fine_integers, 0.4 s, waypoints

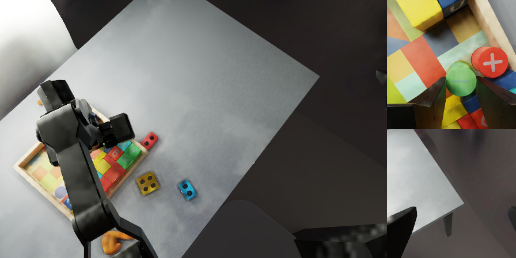R 356 -253 285, 76 -2 -65, -1 -100 2, 86. L 502 335 42, 20 -1 -98, 2 -100 1, 26. Camera 222 191 733, 32 -12 -94, -34 -94 0
35598,-25329,28550,28346,8,13110,8600,50205,33545,4218,31177,402,3099,2637

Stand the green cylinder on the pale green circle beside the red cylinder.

35600,-25327,28558,28344,12,13115,8600,50208,33433,4013,31183,462,3101,4137
